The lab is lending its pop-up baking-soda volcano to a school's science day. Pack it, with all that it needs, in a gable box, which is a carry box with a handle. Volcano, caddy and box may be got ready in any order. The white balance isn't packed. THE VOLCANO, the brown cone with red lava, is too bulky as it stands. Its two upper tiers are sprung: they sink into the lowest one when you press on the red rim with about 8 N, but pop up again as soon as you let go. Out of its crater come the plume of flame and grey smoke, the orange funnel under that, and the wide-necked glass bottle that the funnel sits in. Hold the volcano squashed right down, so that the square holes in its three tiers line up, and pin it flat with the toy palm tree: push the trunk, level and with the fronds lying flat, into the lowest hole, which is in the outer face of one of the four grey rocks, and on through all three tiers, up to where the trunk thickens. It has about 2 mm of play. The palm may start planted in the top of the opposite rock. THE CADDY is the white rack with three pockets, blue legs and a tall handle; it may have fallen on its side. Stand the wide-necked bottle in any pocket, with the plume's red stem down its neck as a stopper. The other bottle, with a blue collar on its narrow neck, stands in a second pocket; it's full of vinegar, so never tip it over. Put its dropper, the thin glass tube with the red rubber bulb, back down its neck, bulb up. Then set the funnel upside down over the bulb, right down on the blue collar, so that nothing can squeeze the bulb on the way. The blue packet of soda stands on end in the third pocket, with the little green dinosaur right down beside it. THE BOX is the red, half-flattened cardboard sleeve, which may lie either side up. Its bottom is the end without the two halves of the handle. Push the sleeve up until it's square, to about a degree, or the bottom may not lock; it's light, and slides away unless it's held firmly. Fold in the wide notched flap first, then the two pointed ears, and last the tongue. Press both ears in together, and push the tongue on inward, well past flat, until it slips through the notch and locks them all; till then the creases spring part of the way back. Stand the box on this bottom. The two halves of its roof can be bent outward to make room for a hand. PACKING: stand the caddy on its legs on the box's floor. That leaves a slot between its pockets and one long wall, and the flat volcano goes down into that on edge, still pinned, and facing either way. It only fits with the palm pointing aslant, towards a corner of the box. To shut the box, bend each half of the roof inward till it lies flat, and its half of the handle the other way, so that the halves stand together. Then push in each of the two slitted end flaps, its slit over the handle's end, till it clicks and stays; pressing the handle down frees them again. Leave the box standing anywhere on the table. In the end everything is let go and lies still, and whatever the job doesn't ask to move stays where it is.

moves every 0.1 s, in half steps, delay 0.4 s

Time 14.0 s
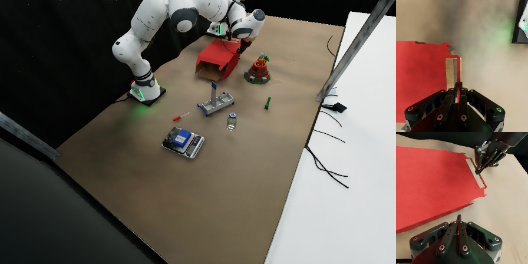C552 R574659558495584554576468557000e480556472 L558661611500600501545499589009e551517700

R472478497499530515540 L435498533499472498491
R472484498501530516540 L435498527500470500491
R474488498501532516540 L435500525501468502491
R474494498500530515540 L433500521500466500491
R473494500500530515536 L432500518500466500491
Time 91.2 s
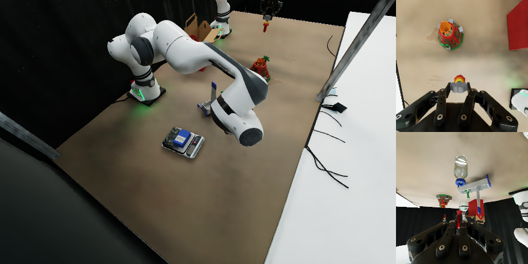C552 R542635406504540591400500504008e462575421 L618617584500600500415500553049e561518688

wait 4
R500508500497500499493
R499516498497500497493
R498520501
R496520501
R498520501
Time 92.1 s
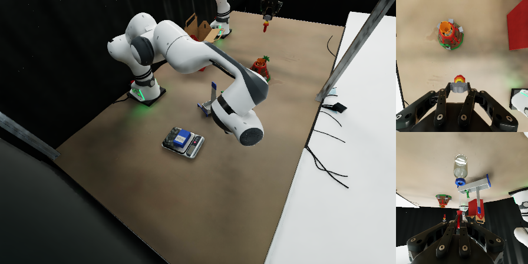C552 R542635406503540591400500504008e462575421 L618617584500600500415500553049e561518688

R498520501
R500522500
R497524499
R499534498
R499542498
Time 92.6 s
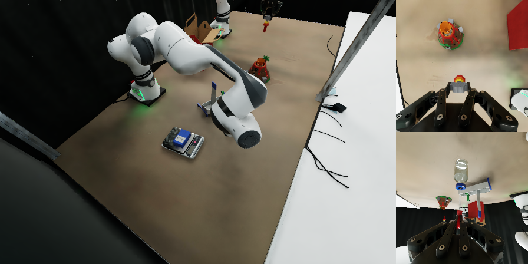C552 R542639406504541591400501504008e462575421 L618617584500600500415500553049e561518688

R500528500
R500522500
R499520498
R497528499
R498520501
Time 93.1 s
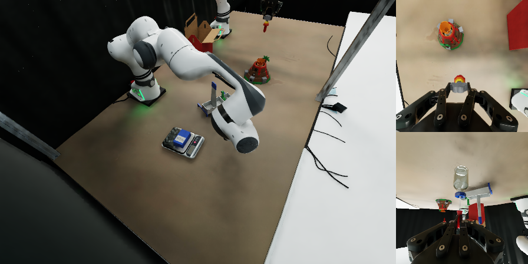C552 R542648406504541591400501504008e463579421 L618617584500600500415500553049e561518688

R500512500
R501508497
R500516500
R500514500
R497510499
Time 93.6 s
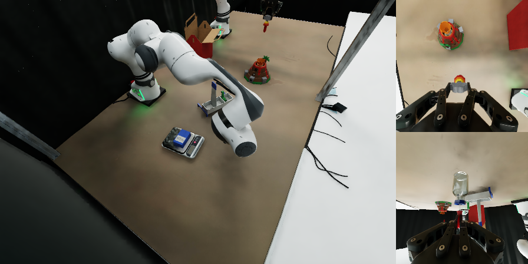C552 R542653406504541591400501504008e464582420 L618617584500600500415500553049e561518688

R499510498
R499512498
R500510500
hold
hold
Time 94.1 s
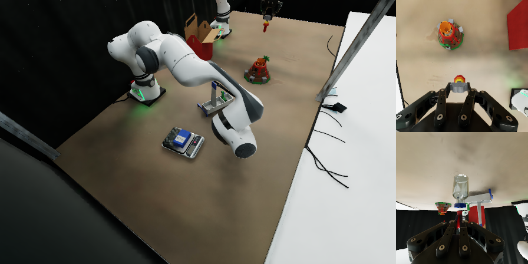C552 R542656406504541591400501504008e464583420 L618617584500600500415500553049e561518688

hold
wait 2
R500498500500500500533
R500500500500500500533
R498500501500500500531
R498500501500500500522
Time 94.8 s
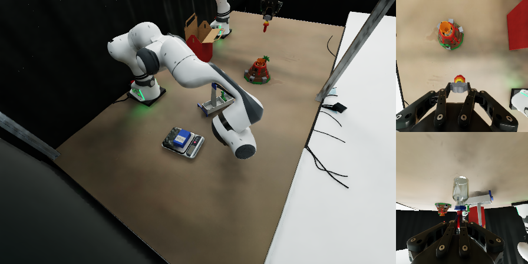C552 R542658406504541591400501504008e464585420 L618617584500600500415500553049e561518688

R500500500499500498512
hold
hold
hold
hold
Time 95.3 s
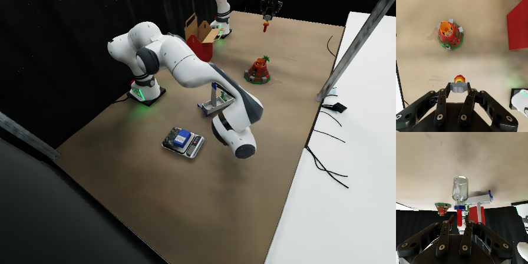C552 R542658406504542591400501504039e464584420 L618617584500600500415500553049e561518688

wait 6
R500470500
R500440500
R500440500490506503514
R501468502480510504514
R499498509470514505511
R499502511466516507500
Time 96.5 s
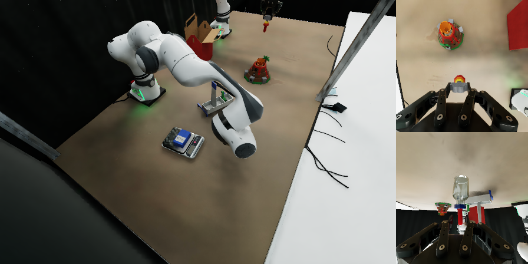C552 R542654406504542591400502503041e464581421 L618617584500600500415500553049e561518688

R498500507464516505500
R497502505466516505500
R499508504466516507500
R499506504467516509500
R499502503470516510500
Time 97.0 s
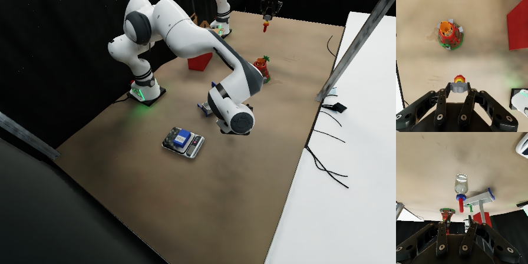C552 R543648406511562578401500514054e461557431 L618617584500600500415500553049e561518688

R499500503473514509500
R498504501475514508500
R497504499474514510500
R498500501472514511500
R501498502474514510500
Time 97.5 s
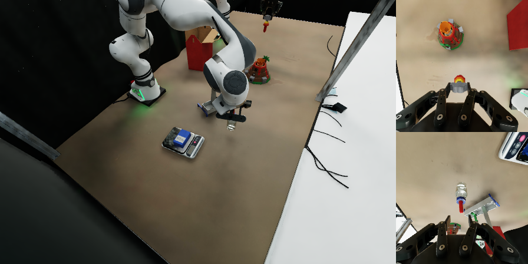C552 R543648407515583554404500528054e456539447 L618617584500600500415500553049e561518688

R498502501474514510500
R497504497474514510500
R499500498485508505500
hold
R497500490
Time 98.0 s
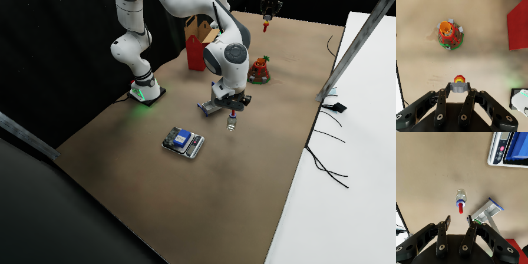C552 R542648407512594531408499539054e452532457 L618617584500600500415500553049e561518688

hold
R505500503
hold
hold
hold
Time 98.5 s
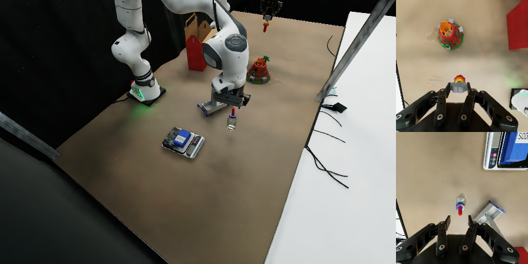C552 R542649407510597522410500543054e450530460 L618617584500600500415500553049e561518688

hold
hold
R499524498
R497548499
R499556496
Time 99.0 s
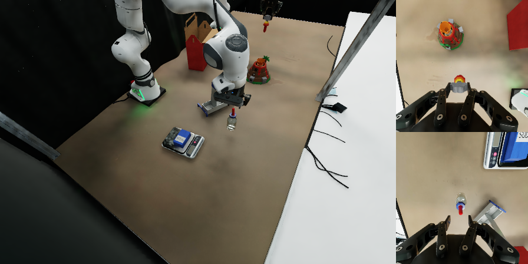C552 R542649407511597522410500543054e451530460 L618617584500600500415500553049e561518688

R499542498
R502524499
R500526500
R500520500
R500518500
R500512500
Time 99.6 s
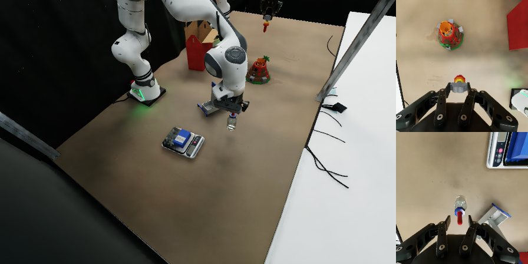C552 R542658407510597522410500543054e455533459 L618617584500600500415500553049e561518688

R500516500
R502512499
R502510499
R500510500
R500516500
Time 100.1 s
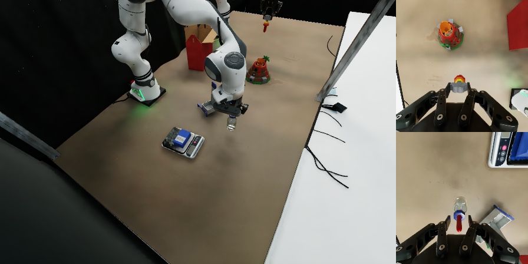C552 R542663407510597522410500543054e457535458 L618617584500600500415500553049e561518688

R500516500
R502508499
hold
R500500500500500500460
R500500500500500500460
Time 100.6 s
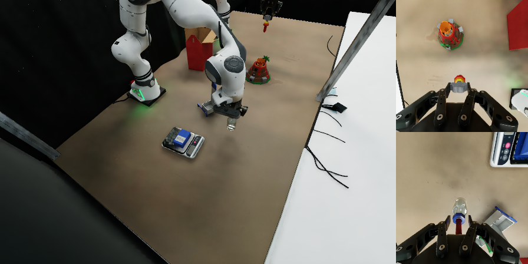C552 R542667407510597522410499543054e458536457 L618617584500600500415500553049e561518688

R500500500500500500460
R500500500500500500460
R500500500500500500464
R500500500500500500464
R500500500500500500464
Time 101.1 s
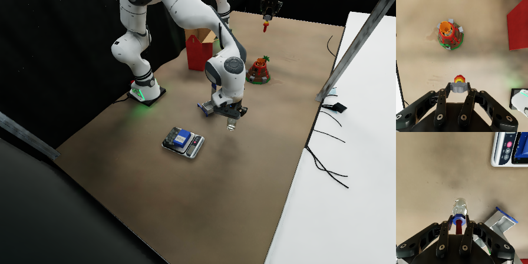C552 R542667407510597522410500543038e458536457 L618617584500600500415500553049e561518688

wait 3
R500472500
R500444500
R483432507500506500490
R467446515501512502490
R447476523499518503490
R442482527498522501490
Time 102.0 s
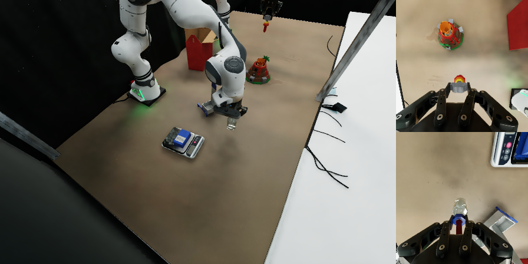C552 R542665407510597522410500543036e457535458 L618617584500600500415500553049e561518688

R436480529499524498490
R434476530499524498490
R438478528500524500490
R438480530500524500490
R450484533500524500490
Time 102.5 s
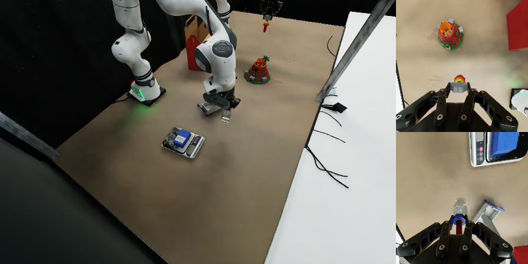C552 R532654411513597520417499556036e445526463 L618617584500600500415500553049e561518688

R457486535497522499490
R472492543498518501490
R481496546500518500490
R489498544500516500490
R493498536499514498490
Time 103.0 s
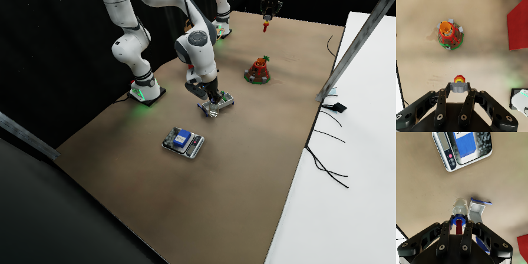C552 R517650419517597517432499574036e427519470 L618617584500600500415500553049e561518688

R493498532499510498490
R495498518
R498498513500506500490
R498498513500508500490
R497498518
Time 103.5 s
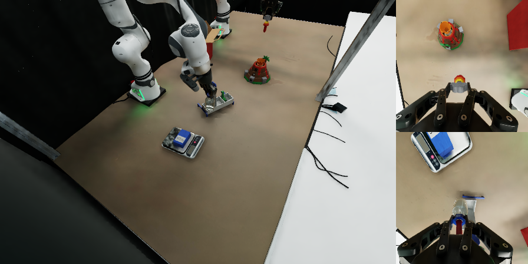C552 R513649429519597514443499582036e418518475 L618617584500600500415500553049e561518688

R495498516500504500490
R497496511500506500490
R498496513499506498490
R498498513
R496500508
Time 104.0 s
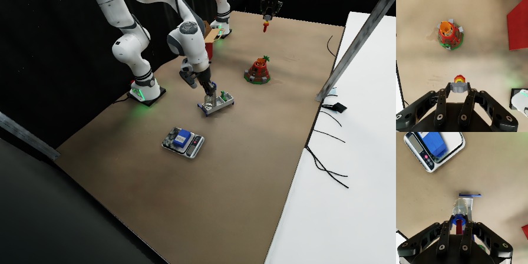C552 R511649433520597513447500585036e415517477 L618617584500600500415500553049e561518688

hold
R503498501
hold
hold
hold
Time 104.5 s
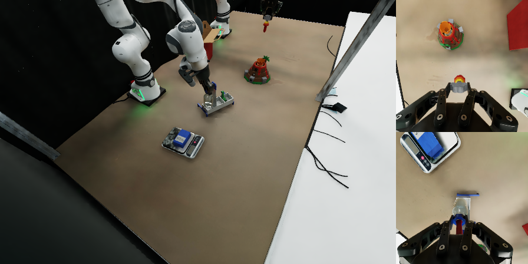C552 R511649436521597512450500586036e413517478 L618617584500600500415500553049e561518688

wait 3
R501502504
R503506510503502501490
R503508510
R505510509
R507510508
R506510511
R502512508
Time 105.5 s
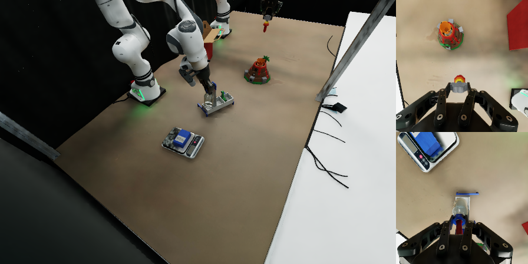C552 R511649437521597513450500587036e413517478 L618617584500600500415500553049e561518688

R502512506
R503514503
R503516501
R500516500
R500516500
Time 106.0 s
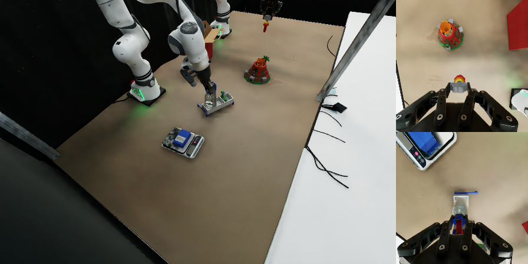C552 R512651439521597513451499587036e415517477 L618617584500600500415500553049e561518688

R500516500
R500516500
R500514500
R500514500
R500516500
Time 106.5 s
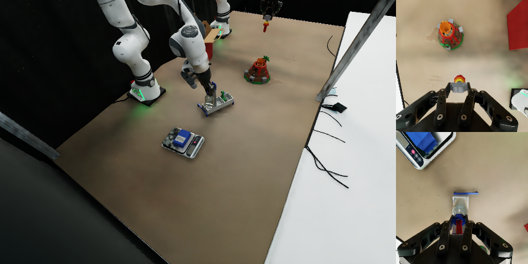C552 R512655439521597513451499587036e418517477 L618617584500600500415500553049e561518688

R499516498
R502514499
R502514499
R500514500
R499508498
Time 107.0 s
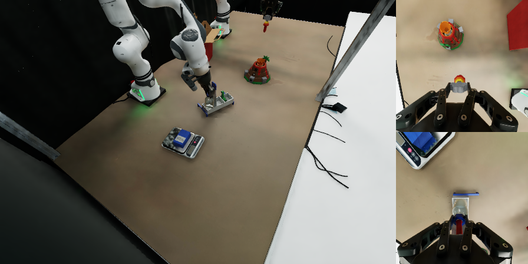C552 R512658440521597513451499587036e421518476 L618617584500600500415500553049e561518688

hold
hold
hold
hold
R500502500500498500514
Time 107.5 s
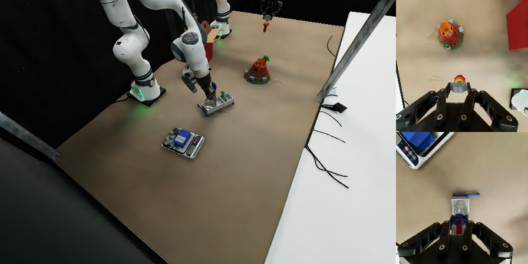C552 R512661439521597513451499587036e423518475 L618617584500600500415500553049e561518688

R500502500500500500510
R500502500501500502510
hold
hold
hold
hold
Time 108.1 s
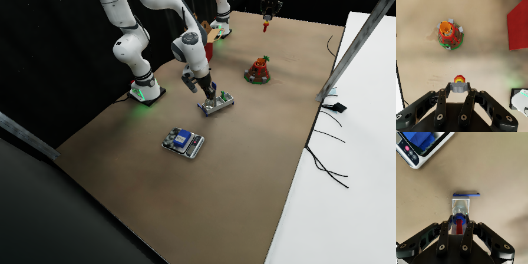C552 R512661439521597513451499587043e423518475 L618617584500600500415500553049e561518688

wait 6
R497468499
R495436497
R491412499
R487418500
R483458487494496508531
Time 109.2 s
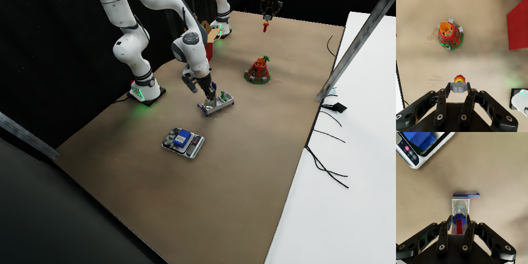C552 R512661439520597513450499587045e422518475 L618617584500600500415500553049e561518688

R476486472490490514531
R469516457484486522528
R465528450481482527519
R464534448478482528509
R467532450479482526500
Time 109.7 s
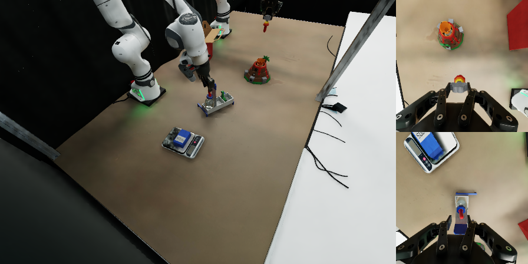C552 R510644437517598511448500586053e410517480 L618617584500600500415500553049e561518688

R465530450479482526500
R464530448479482528500
R468530447477484526500
R469530449476484523500
R468528452475484519500
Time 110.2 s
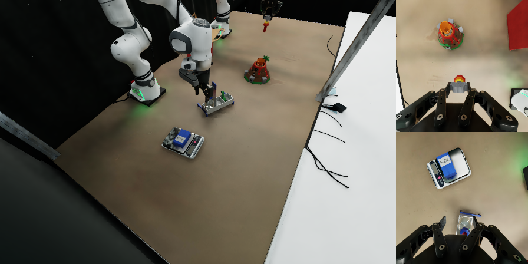C552 R500652424494600494434501575077e419518477 L618617584500600500415500553049e561518688

R468530452474484517500
R470530451474482517500
R470530453476484516500
R483516472486492509500
R483512474486492509500
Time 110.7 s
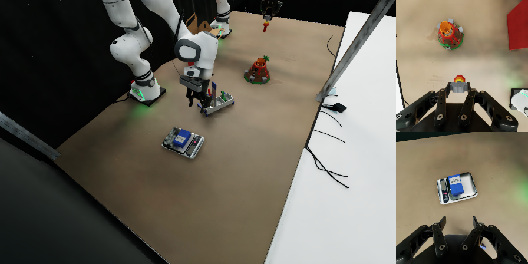C552 R491660410475592470423500564077e428519472 L618617584500600500415500553049e561518688

R484512471485488511500
R480520471483490512500
R489512485491496505500
R493502485492496502500
R491504486493494504500
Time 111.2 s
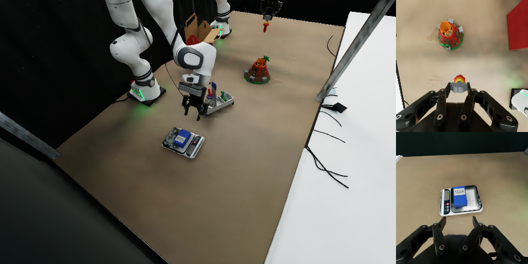C552 R485665401470582452416501554077e434521468 L618617584500600500415500553049e561518688

R487510485492494507500
R490510489493496504500
R494504489493498504500
R493504490495496504500
R494506489495496504500
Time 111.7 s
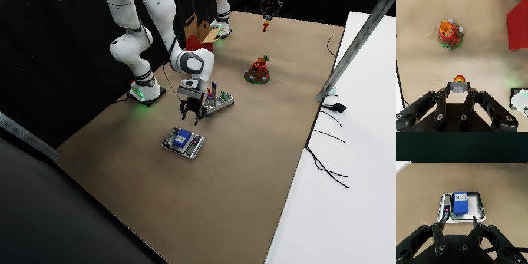C552 R482668396468576443413500549077e438523465 L618617584500600500415500553049e561518688

R494504489494498502500
R496502493
hold
hold
hold
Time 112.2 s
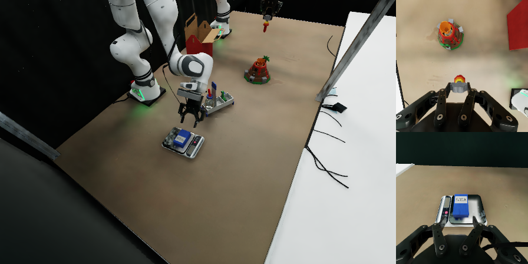C552 R481670393468572438411500546077e440524464 L618617584500600500415500553049e561518688

hold
R491512492
R486524483
R488528481500498500500
R494520483
R496512487
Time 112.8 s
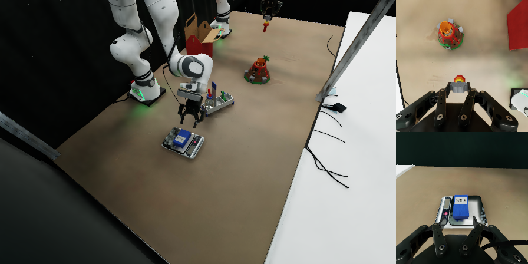C552 R480671392467571437411500546077e441525463 L618617584500600500415500553049e561518688

R494514489
R498512492
R498510494
R498508492
R494510489
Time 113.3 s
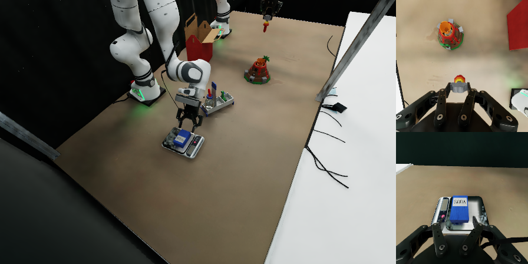C552 R477675389468570437411500545077e444527460 L618617584500600500415500553049e561518688

R496512489
R500506494
hold
R500500500500500500460
R500502500500500500460
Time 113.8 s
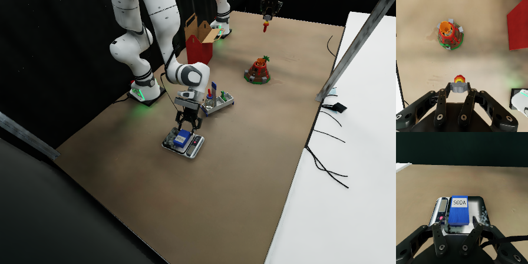C552 R476678386468570437411500545077e446528458 L618617584500600500415500553049e561518688

R500502500500500500460
R500502500500500500460
R500500500500500500460
R500500500500500500460
R500500500500500500460
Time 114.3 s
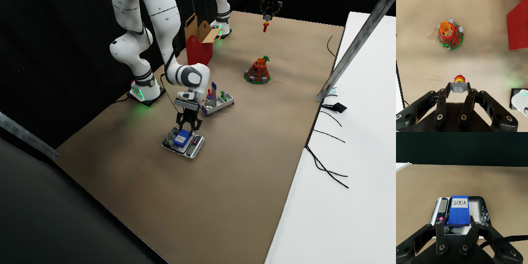C552 R476679386468570437411500545060e447529457 L618617584500600500415500553049e561518688

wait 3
R500472500
R500444500
R512430498504494507490
R523442499509488514490
R542462495513484521490
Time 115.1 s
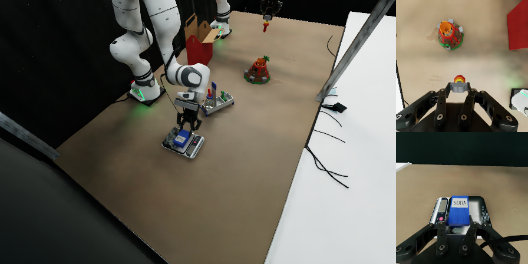C552 R476679386468570437411500545056e447529457 L618617584500600500415500553049e561518688

R553466489514480525490
R559464487515478527490
R557466488515478527490
R554466493517478526490
R555466495517478526490
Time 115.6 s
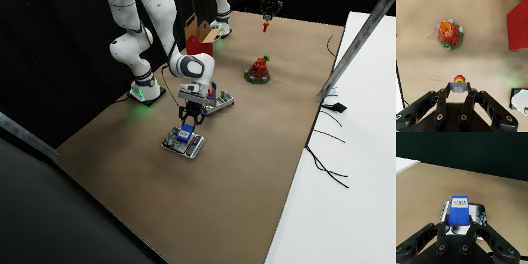C552 R483665384467571438407487535056e440524462 L618617584500600500415500553049e561518688

R553470502515478527490
R554476506515476527490
R553482514517476526490
R550482519517478526490
R547488535517478526490
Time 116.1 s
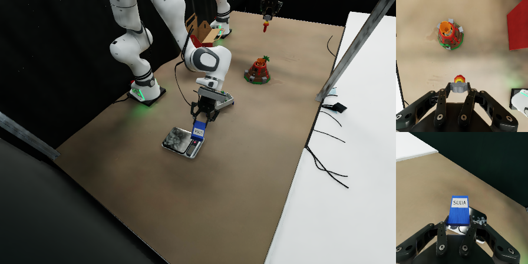C552 R498656382463571440408461510056e444526462 L618617584500600500415500553049e561518688

R547494548517478526490
R544496551518478524490
R545496549518478524490
R545496549519478525490
R546498550519478525490
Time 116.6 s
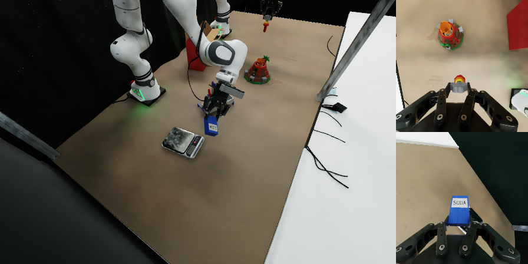C552 R512652388460571442421441483056e451530462 L618617584500600500415500553049e561518688

R546498550518478524490
R543496549518478524490
R544496551518478524490
R548496552521478525490
R546496550521476525490
